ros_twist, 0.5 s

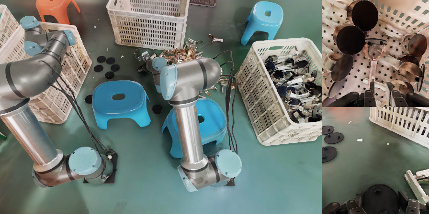R 672 114 32, 54 38 -75, 58 -82 0, 65. L 606 621 131, 5 1 -100, 28 -96 1, 24. Camera -177 -20 1017, 48 1 -88, 2 -100 0

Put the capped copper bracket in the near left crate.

right_twist: {linear: {x: 0.001, y: -0.001, z: 0.009}, angular: {x: 0.00, y: 0.00, z: 0.00}}
right_gripper: {position: 0.025}
left_twist: {linear: {x: 0.000, y: 0.001, z: 0.003}, angular: {x: 0.00, y: 0.00, z: 0.00}}
left_gripper: {position: 0.023}
